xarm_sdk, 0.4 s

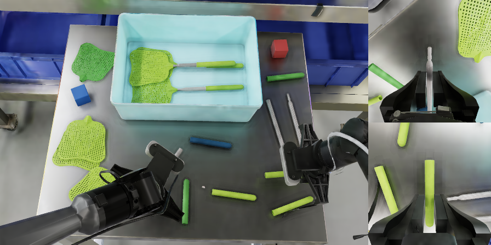R 270 -246 40, 4 25 -97, 99 11 7, 12. L 217 59 39, 25 0 -97, 54 83 13, 9. Camera 16 9 842, 41 -2 -91, 2 -100 3
right.set_servo_cartesian([270.0, -245.7, 40.2, 175.7, -13.8, 97.6])
right.set_gripper_position(121)
left.set_servo_cartesian([216.5, 58.7, 39.1, 172.2, 12.0, 145.6])
left.set_gripper_position(84)

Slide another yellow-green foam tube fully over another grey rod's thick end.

right.set_servo_cartesian([261.7, -203.0, 55.9, 177.3, -17.4, 93.9])
right.set_gripper_position(61)
left.set_servo_cartesian([227.4, 72.9, 65.4, 156.9, 13.7, 128.1])
left.set_gripper_position(0)
